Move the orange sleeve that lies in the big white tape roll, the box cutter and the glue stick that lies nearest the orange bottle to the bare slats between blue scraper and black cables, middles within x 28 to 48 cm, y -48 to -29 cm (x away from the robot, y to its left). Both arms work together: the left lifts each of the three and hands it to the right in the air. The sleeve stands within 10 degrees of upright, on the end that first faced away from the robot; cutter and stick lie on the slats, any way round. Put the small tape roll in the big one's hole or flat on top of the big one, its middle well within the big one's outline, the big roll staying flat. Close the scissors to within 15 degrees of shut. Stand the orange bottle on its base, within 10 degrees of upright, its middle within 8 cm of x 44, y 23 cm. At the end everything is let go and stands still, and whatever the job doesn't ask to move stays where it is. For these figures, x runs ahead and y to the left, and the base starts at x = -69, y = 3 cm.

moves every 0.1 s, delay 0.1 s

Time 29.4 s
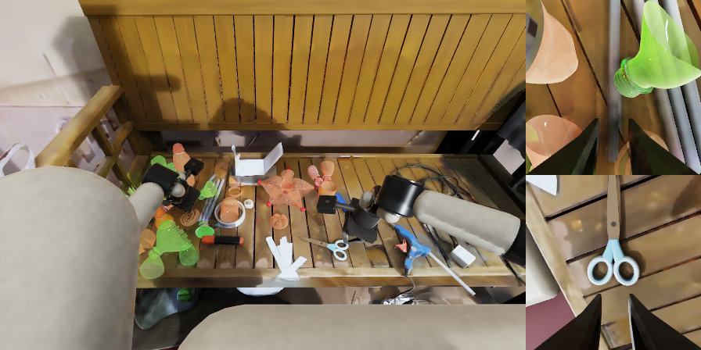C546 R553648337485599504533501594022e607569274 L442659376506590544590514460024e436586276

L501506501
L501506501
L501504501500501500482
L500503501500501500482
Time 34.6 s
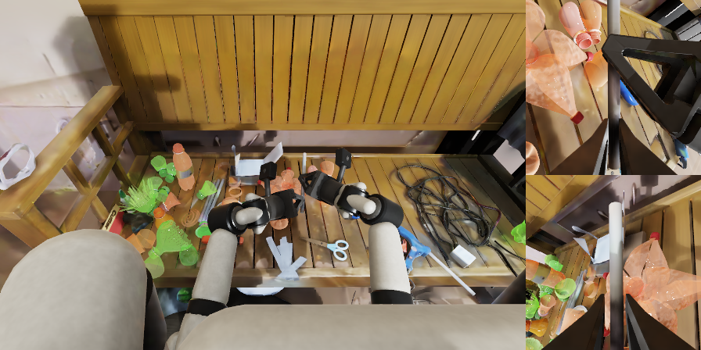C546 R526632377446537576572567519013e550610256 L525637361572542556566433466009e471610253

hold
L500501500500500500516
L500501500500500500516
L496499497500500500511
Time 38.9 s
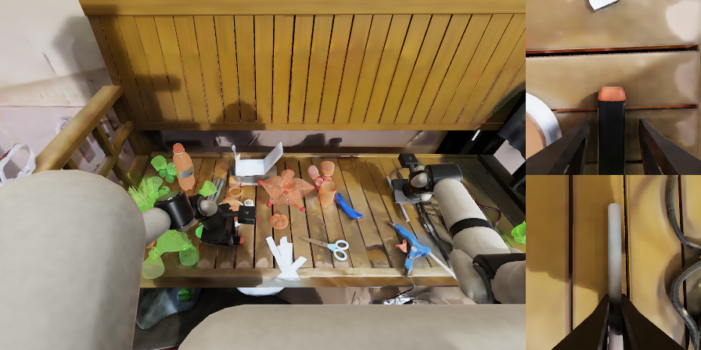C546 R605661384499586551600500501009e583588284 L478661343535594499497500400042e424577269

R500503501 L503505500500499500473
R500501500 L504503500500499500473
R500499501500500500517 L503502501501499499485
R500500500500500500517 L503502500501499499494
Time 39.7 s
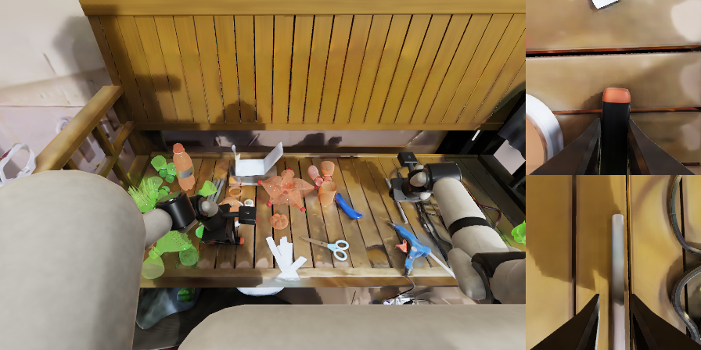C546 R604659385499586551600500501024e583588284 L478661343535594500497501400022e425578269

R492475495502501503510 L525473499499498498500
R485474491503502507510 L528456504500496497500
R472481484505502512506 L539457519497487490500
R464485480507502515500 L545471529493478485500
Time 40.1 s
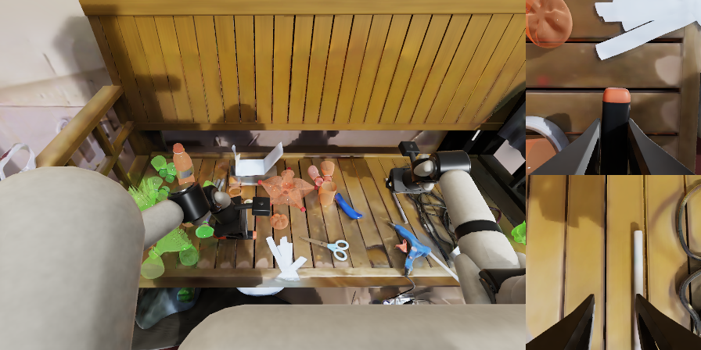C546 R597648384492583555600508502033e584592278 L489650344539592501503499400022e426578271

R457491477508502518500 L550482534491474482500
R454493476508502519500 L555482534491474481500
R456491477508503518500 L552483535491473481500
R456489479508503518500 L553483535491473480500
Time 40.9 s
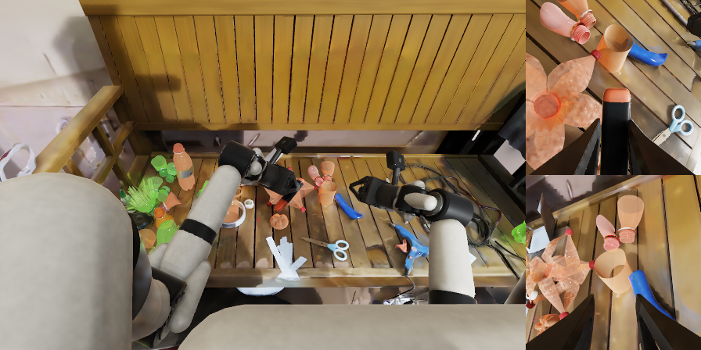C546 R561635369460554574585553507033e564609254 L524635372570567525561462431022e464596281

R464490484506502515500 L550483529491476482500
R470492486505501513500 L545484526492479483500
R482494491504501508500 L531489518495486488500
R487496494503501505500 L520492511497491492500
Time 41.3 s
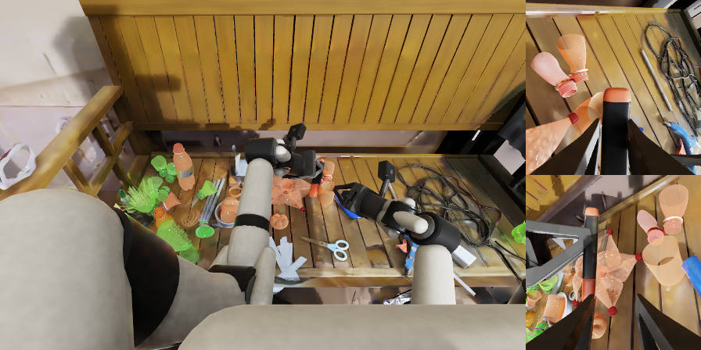C546 R549631364453540579574566511033e554612246 L541630384573555541569441458022e489596283

R494498497501501503500 L508496506499495496500
R498498499 L502501502
hold
hold
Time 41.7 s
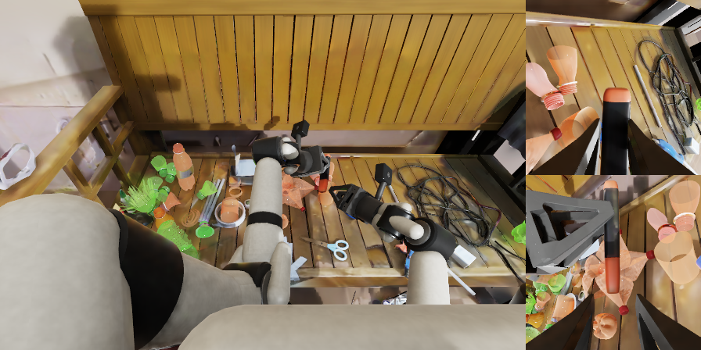C546 R546630363452537580572568511033e552612244 L544628386573552545568437463022e494594284

hold
R499500505
R496501510501500501500
R493503518
R490505523
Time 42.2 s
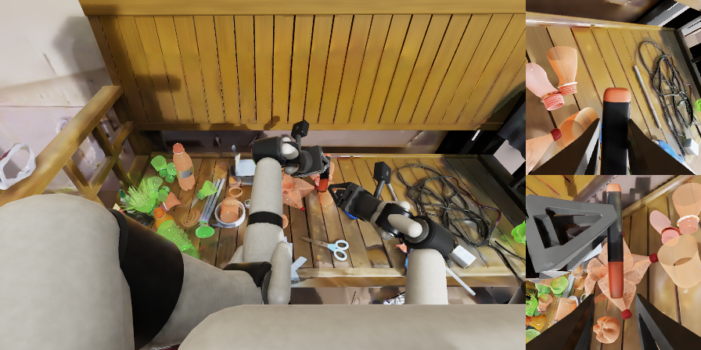C546 R545630365451536580571570512033e551612245 L544628386573552545568437463022e494594284

R491506521
R492505517
R496506510
R498505507
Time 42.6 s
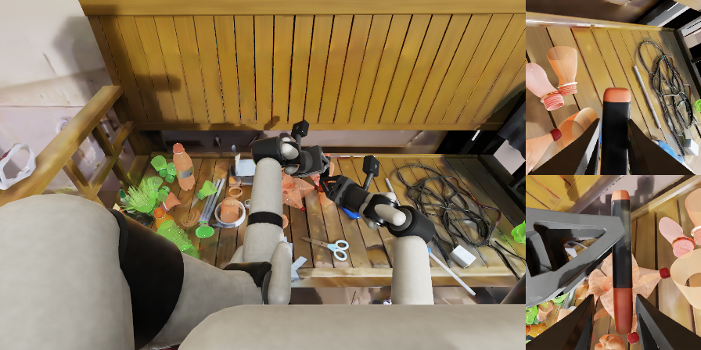C546 R541631372450534580570570513033e551611251 L544628386573552545568437463022e494594284

R500504504500500499476
R500504502500500499476
R500502500500500499487
Le495501502
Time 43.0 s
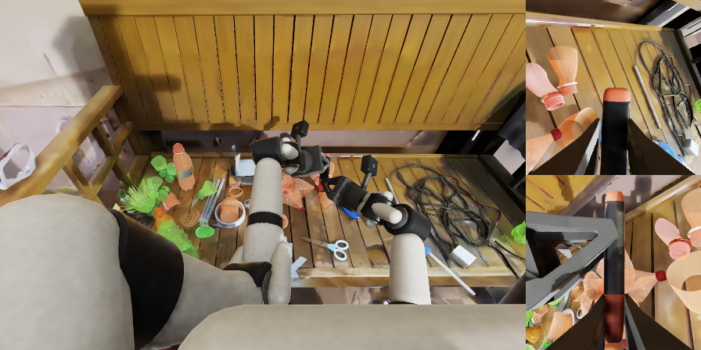C546 R541633373452536580571569512014e551611252 L544628386573552545568436463022e494594284

L501501499500501500518e494501502
R498502500 L501501499500501500518
R499501500500500500505 L496498497500501501512
L491494495
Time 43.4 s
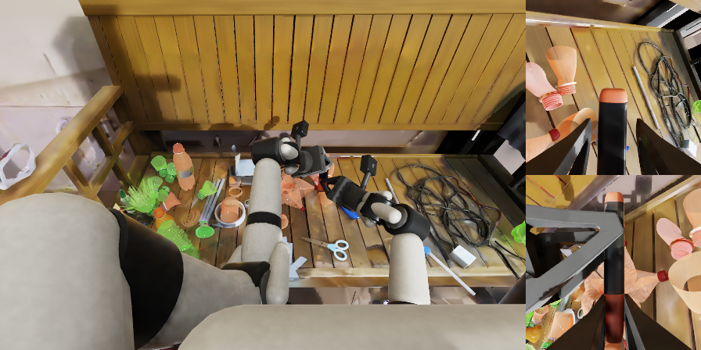C546 R541633373451535580571569513014e551611252 L544628386573551545568436464037e493595283

R504499496 L477491488499499502528
R507498492 L466491483498498504528
R521499490497500494500 L452506482496495511516
R535506489493500488500 L442518483494491518500
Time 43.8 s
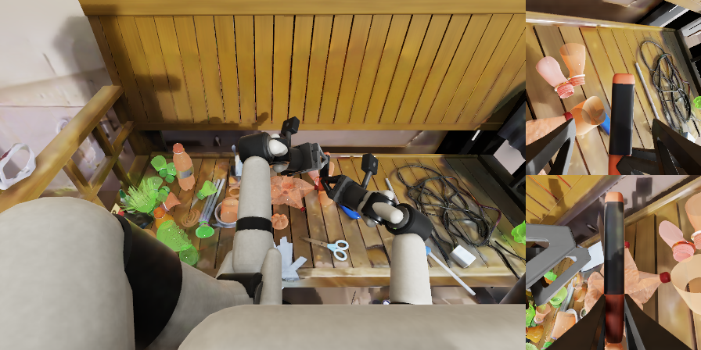C546 R542631372451536580572569513014e552611252 L535624382570555546571438466064e491598280

R552511497490500480500 L437524484493490521500
R559513506488499474500 L437523485493490521500
R566513510487500471500 L435523485493489522500
R566517508486500472500 L436521485494489522500
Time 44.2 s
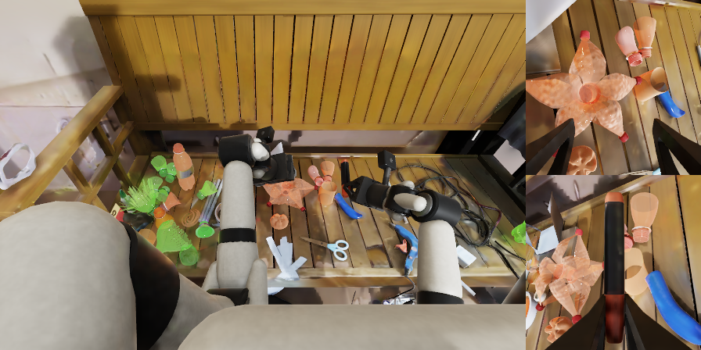C546 R560636371462559572587548506014e564609256 L511631376545575548589458481065e486601276

R567517507486500472500 L437521484493490522500
R567515507486499472500 L436521484493490522500
R552517506489499477500 L444518487494491519500
R540521505492500482500 L452515488495492516500
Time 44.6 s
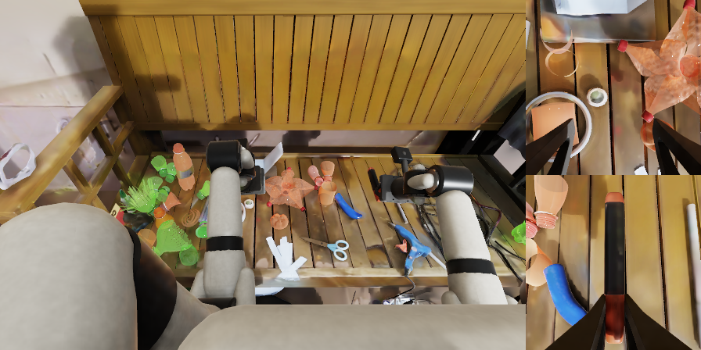C546 R585644374488581558599514502014e578602266 L487639371515588546599485497065e482603274

R523519502496500490500 L467511491496494511500
R509517500498500496500 L478508493497496508500
R505508500 L489505495498499504500
R502505499 L495504496
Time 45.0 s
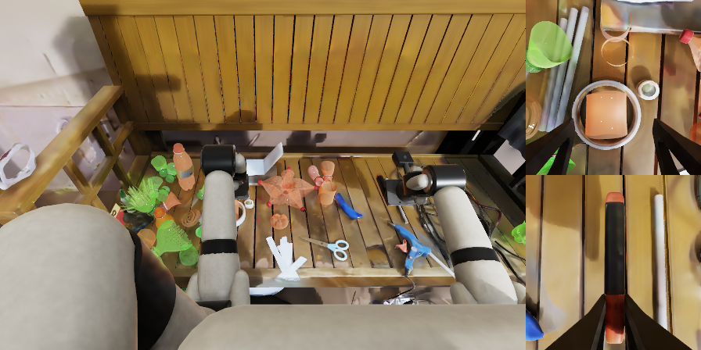C546 R592651374497585553600502501014e582598270 L476641369500590544600498505065e480603273

R502501500 L497503497
R502500501 L498502498
R502500500 L498502498
L498503498
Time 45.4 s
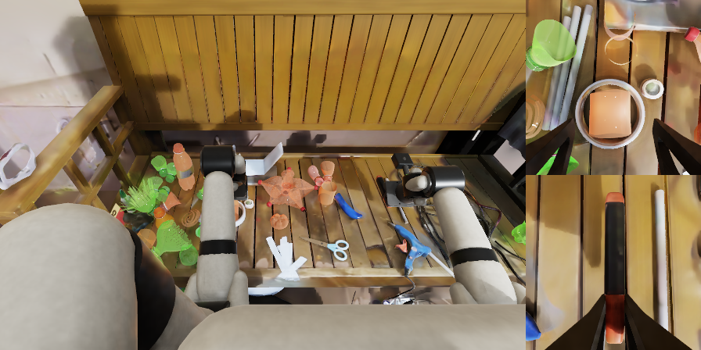C546 R592652374497585552600502501014e582598270 L475642369499590543600499505065e480604273

L498503498
R502501500 L498501499
hold
hold
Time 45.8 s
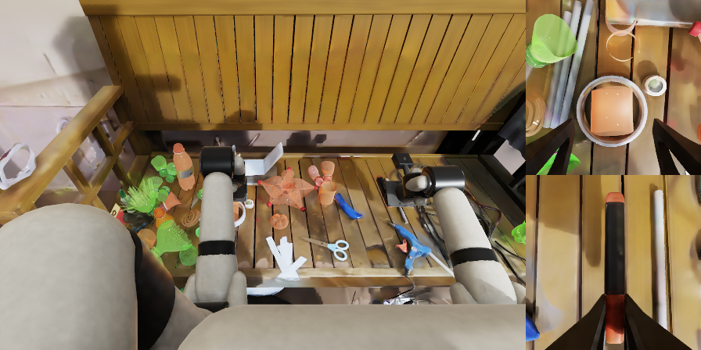C546 R592651374498585552600502501014e582598270 L474643368498591542600499505065e479604273

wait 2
R501505500 L500507503497499500500
R500508500 L500514506494499500500
R500515499 L500523510489499499500
R499519500 L503525515487499499500
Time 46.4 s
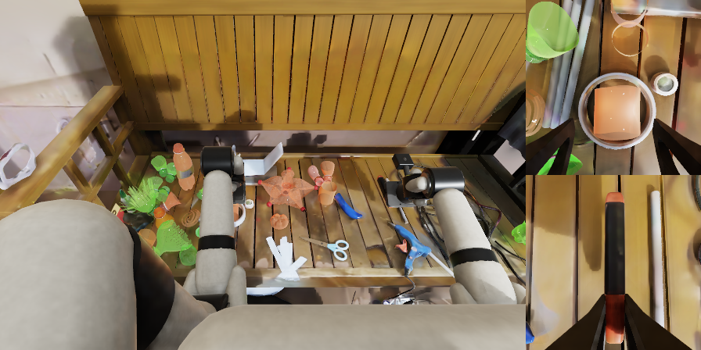C546 R593653374499585553600501501014e582598270 L473648368497594535600501506065e479602276

R498518499 L503521513492499499500
R495514500 L506515512498501499500
R496508501 L504511506
R497506500 L502509502
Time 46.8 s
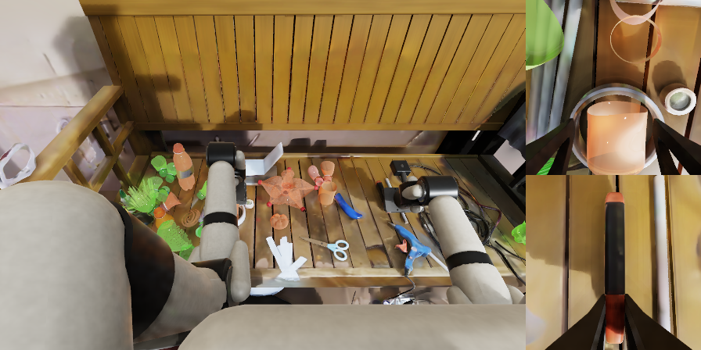C546 R594659374499585553600500501014e582599270 L473657371497597523600501507065e480596285

R497504501 L503504503
R497505501 L503505502
R496504501 L503503503501500499479
R496502501 L503502502501500499479
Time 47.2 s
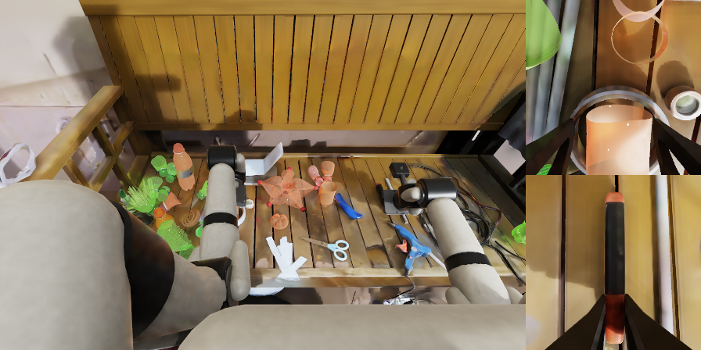C546 R594660374500585553600500500014e581599270 L473659371497597523600501507060e480596286

R496501501500499501518 L503500503501500499489
R496501501500499501518 L504499503501500499494
R498497500500500500512 L504495503501500499494
R499493500 L504491503501500500494
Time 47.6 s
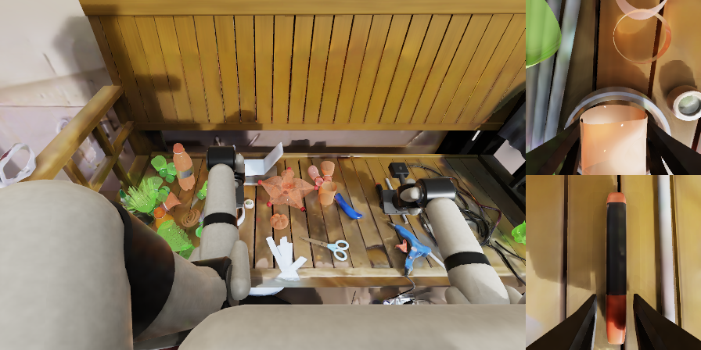C546 R594660374499585553600500501030e581599270 L473659371498597523600501507050e480596286

R498483499501500501500 L503481502503500500504
R497473499502500501500 L502471502505500500500
R486469497511500502530 L511464504509501494500
R477471493518500502530 L519463503511501488500
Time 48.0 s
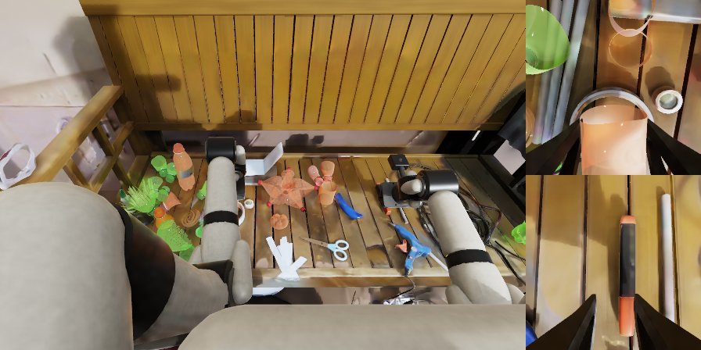C546 R591651376498582557600500502036e580600267 L474649373499596529600499508050e481596284

R464484487523499504518 L532472503508501478500
R458489487526499506500 L540481504503501472500
R458492485526499505500 L541484506502501470500
R455489486526499505500 L544483508502501470500
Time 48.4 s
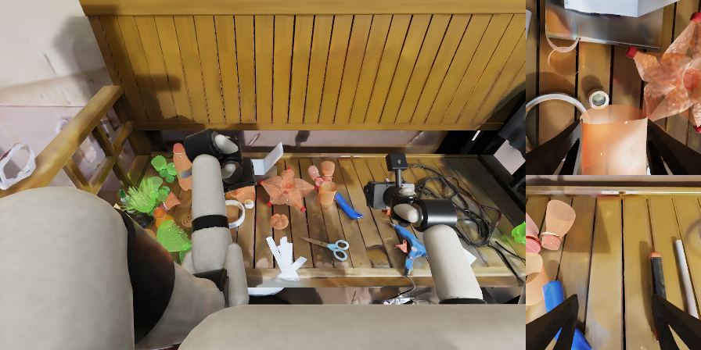C546 R577641374494556582600504505060e574608251 L488638375530587539594466505050e480598282

R459487488526500504500 L551481509502502467500
R460486488527499504500 L552480509503502466500
R460487489527499504500 L549479510503502467500
R461490488526499504500 L549479510503502467500
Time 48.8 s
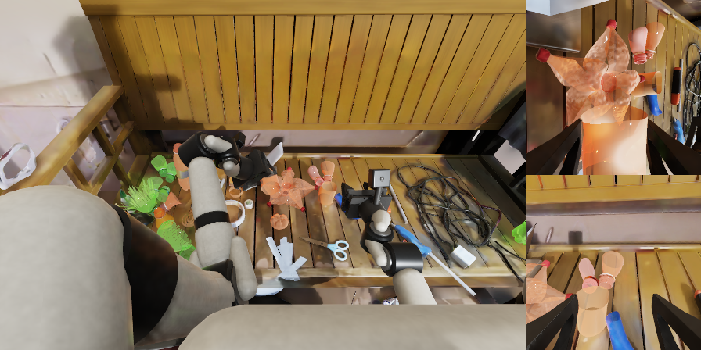C546 R559632370490517598599506509060e564611238 L506631378565565539570428502050e483596284

R460489489526499504500 L548478510503501467500
R461486491526500504500 L547477510503501467500
R466488493522500504500 L541480509503501471500e494496506
R472487496519500503500 L535483508503501475500e491496507
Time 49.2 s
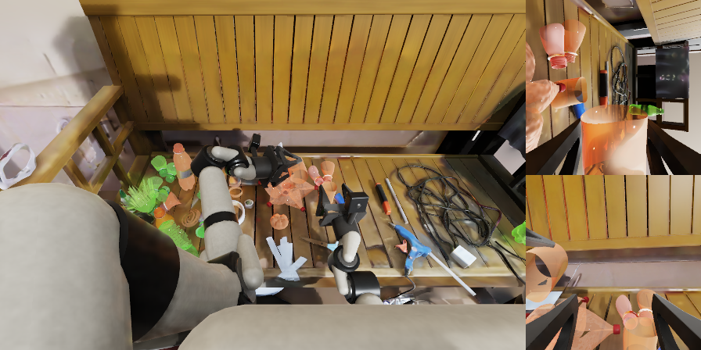C546 R542627365488480597599507514060e556611238 L525623381588527539530405498050e485594287

R484489499513500502500 L522491505502501484500
R489493500508500501500 L513495503501501490500
R496497500504500500500 L506496502501500495500
L503497502
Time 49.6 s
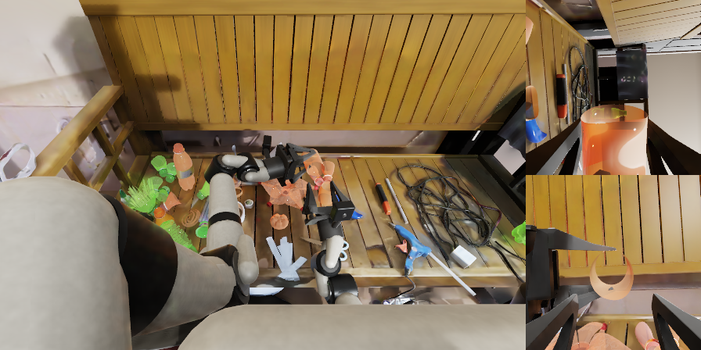C546 R535623364488463592599507516060e551611244 L534619383592507539509400497050e483593288

R502501501 L501498501
R502501500 L501498501
R502501500
R502501500
R502502500
R502501500
hold
R500499505
R499497511
R498491520
R498489526
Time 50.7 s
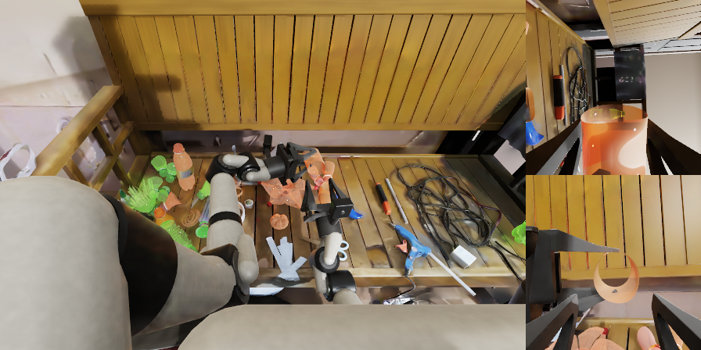C546 R535622367488462592598507516060e551611247 L534619383592506539508400496050e483593289

R498490524
R499493520
R500497513
R500500508 Le493501501
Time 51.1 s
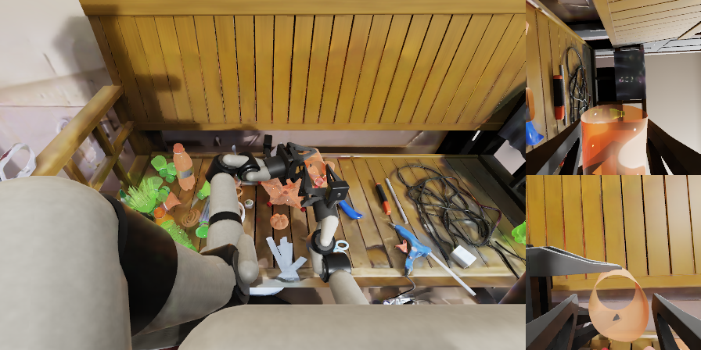C546 R534618375488462592598507516060e550610253 L534619383592506539508400496050e483593289

R501501504499500500477 Le492501501
R501502502499500500477 L497506499
R499501501500499500487 L497506500
R499501501500499500495 L499504500
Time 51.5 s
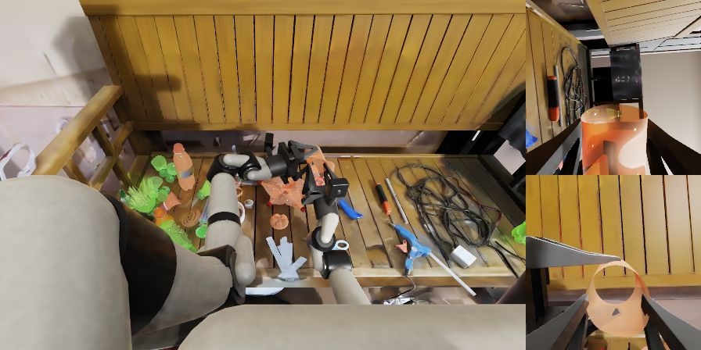C546 R534618376488463592599507515042e549610254 L535617383592504539506400495050e482593289

R499499501500500499494 L499504500499500501518
R500499501500500500494 L499503500499500501518
R499501500500499500504 L494501497500500501513
L489498495
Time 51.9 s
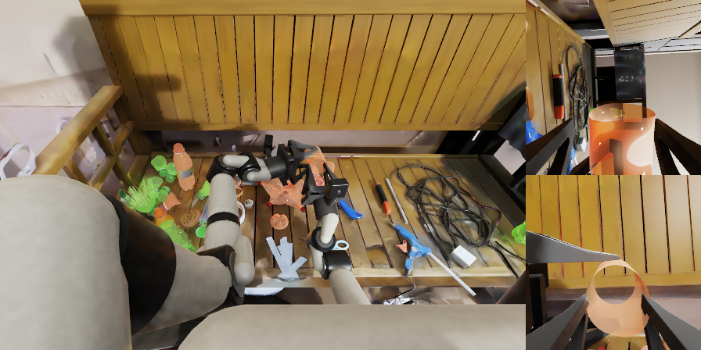C546 R534618376488463592599507515042e550610254 L534619383592506539508400496066e481593288

R502503495 L475500490503503504478e477506494
R504506489498500500500 L464505486504506509478e464505494
R514511490488501500500 L462514489507510519489
R521518492478501500500 L469514494511514524500
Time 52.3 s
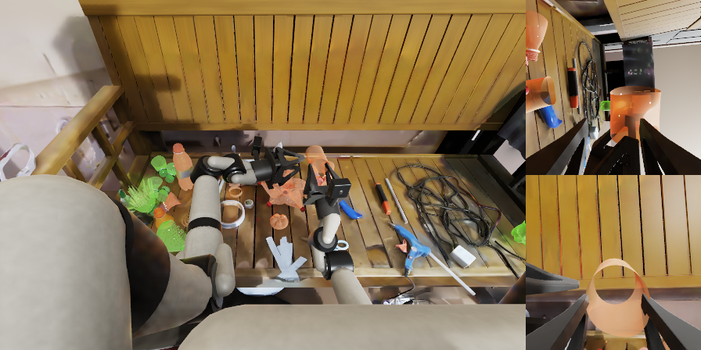C546 R536618376488466593599507515042e551610252 L524622379593514534518402492043e472594287

R528517498472500500500 L474511497513516526500
R532516503468500500500 L472512500514515526500
R535514505468501500500 L470515499513514526500
R538511507469502499500 L471515497512514526500
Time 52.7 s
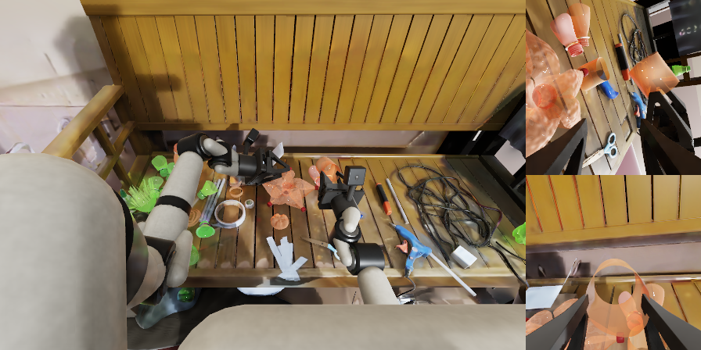C546 R546626376487508599598513511042e557611243 L513628377588544520548418469044e456586291

R535510509469501499500 L472514498512515526500
R536507510469501499500 L475512499513516525500
R536505511469501499500 L475512499513515525500
R535504512470502499500 L474513498512515525500
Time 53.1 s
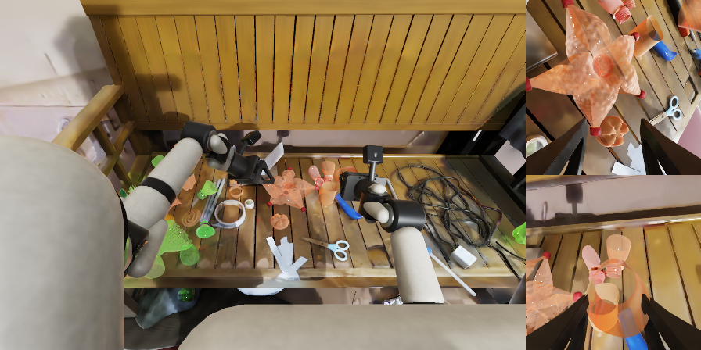C546 R561632378489553584599515504042e563609255 L502637376569572513565447445044e447578293

R534506513469502499500 L474514498512515525500
R533507512469501500500 L475512499512515525500
R530509512473501500500 L478511499511513523500
R526512511477500500500 L481509500510511520500
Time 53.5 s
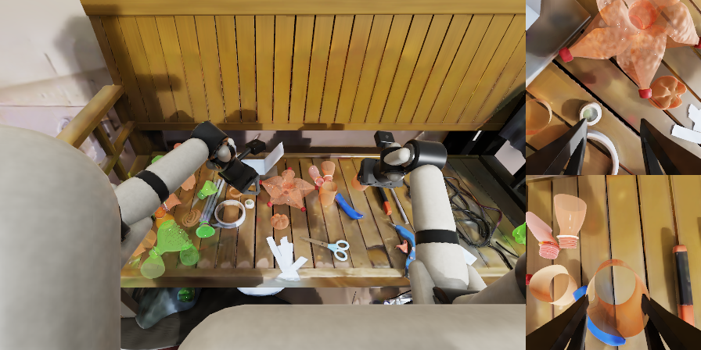C546 R575637381492585552599513495042e569598278 L491644374541590514564482426044e442572293

R516514506486500500500 L488505501507508513500
R510514502494500500500 L494502501504505507500
R503511500 L499499501503503503500
R501506499
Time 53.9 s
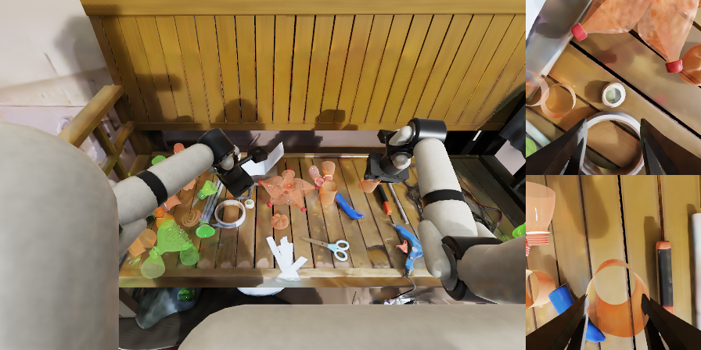C546 R580642383491593536599512492042e573588290 L485646374527595518559499419044e441570293

R500502499 L503499500
L503500500
R500503499 L503500499
R500503499 L503500499
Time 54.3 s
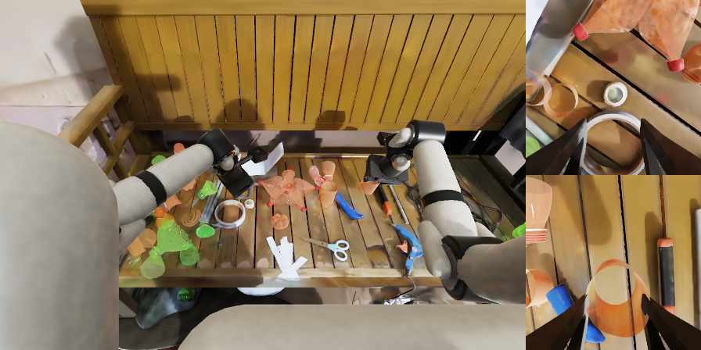C546 R580643383491593536599513492042e573587290 L485646374526595519558500419044e441569293

L502500500
hold
hold
R500503500 L503508501498499501500
R500506500 L504515502497499503500
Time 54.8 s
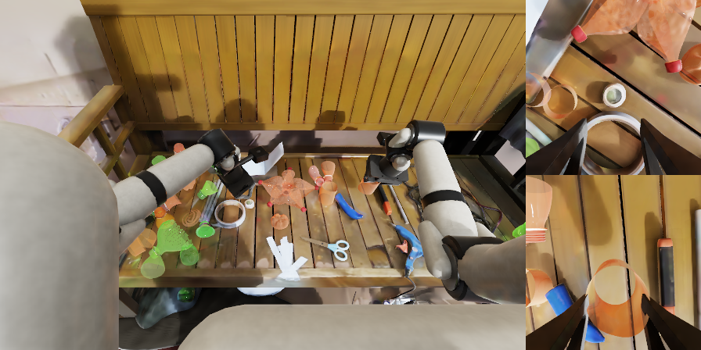C546 R580643383491593536599512492042e573587290 L486646374526595519558500418044e442570293

R500510500 L509525503496500505500
R500515499 L514530504495501505500
R500515499499500499500 L514527503496501503500
R499514499 L512521502
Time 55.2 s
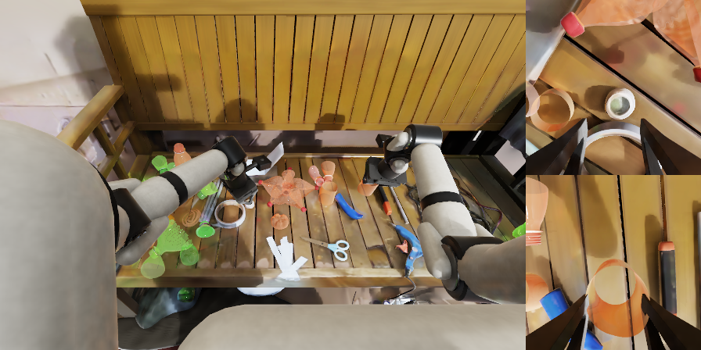C546 R581646384492593537599512492042e573587290 L486656376518597515559501419044e450571297

R499512500 L507514500
R499510500 L503511499
R498508500 L501508499
R497506500 L502506499
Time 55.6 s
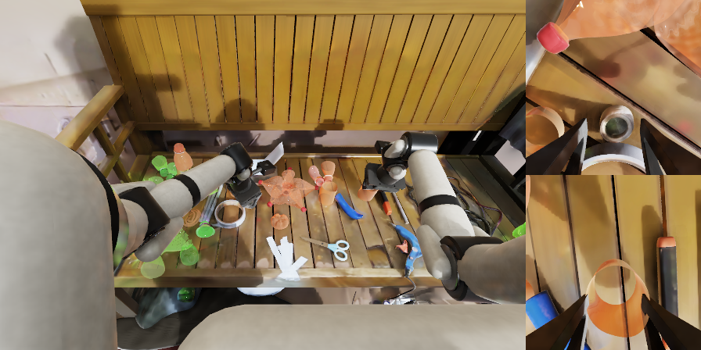C546 R582651383493593536599511492042e573587290 L488661377518597514558502418044e455572299

R497505500 L502504499499499499478
R497504500 L502503499499499499478
R497503500 L502503499499500500488
R498502500e504498501 L502503498499500500495
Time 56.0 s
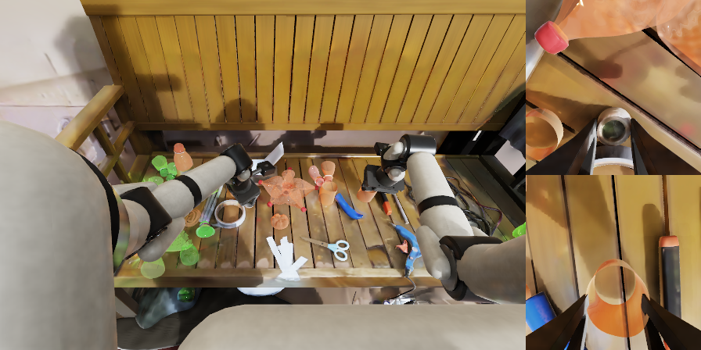C546 R582652383493593535599511492042e573587290 L488661377518597514558501419028e455572299

R498502500500500501517e504498501 L502497498499500499495
R500501499499501500517 L502492498499500499495
R503501499499501499512 L499478498499500500505
L493468496
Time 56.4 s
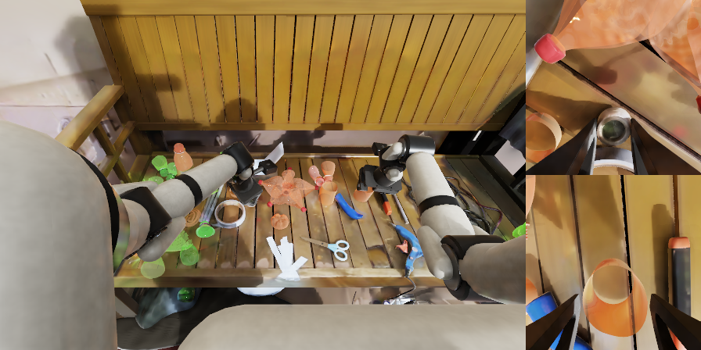C546 R580653383491593535599512493057e574587290 L490659376519597514558500418028e454572298

R501497500 L475473489
R500494500 L458485478
R499488499 L452509473498498502500
R499481500 L459524475498498503500
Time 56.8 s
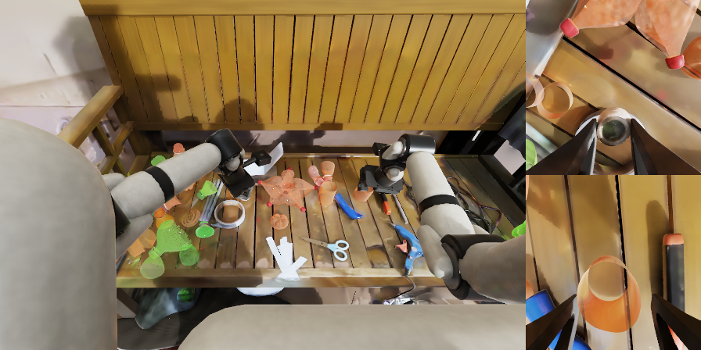C546 R580652383492594534599511493058e574587291 L482649372520597514557500418028e443568295

R500473498501501501530 L481528486
R502468496500501501530 L496525495
R501466495500500501518 L503518501
R501467494 L502512501
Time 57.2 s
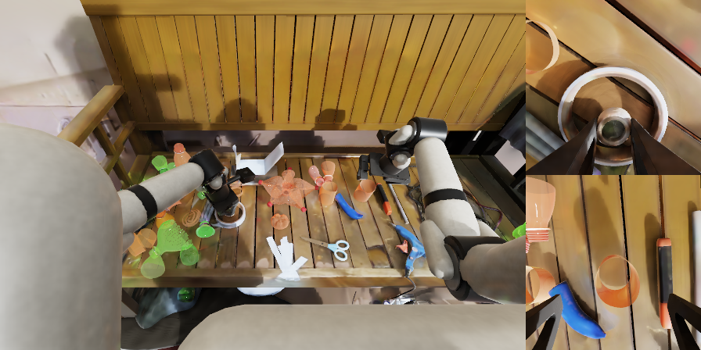C546 R580639383492593535599511493086e574587290 L474659366518598512558500418028e438571290

R501476496 L501506501
R500486497 L500504502
R499494498 L499503502501499500514
R502498499 L499502502501499500513
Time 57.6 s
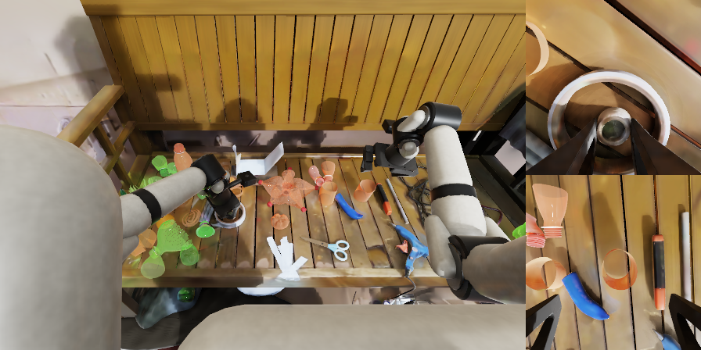C546 R580631381491593535599512493088e575587290 L475661366518598512558500418029e440572290

R502500499 L500502501500500500509
hold
hold
hold
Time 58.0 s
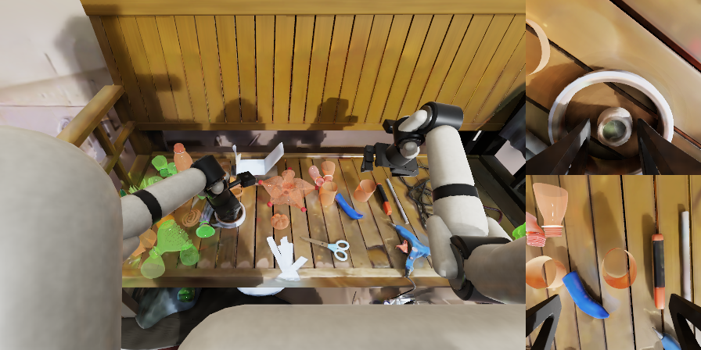C546 R580631381491593535599512493088e575587290 L474662366518598513558500419039e440572290

hold
hold
hold
L499497500
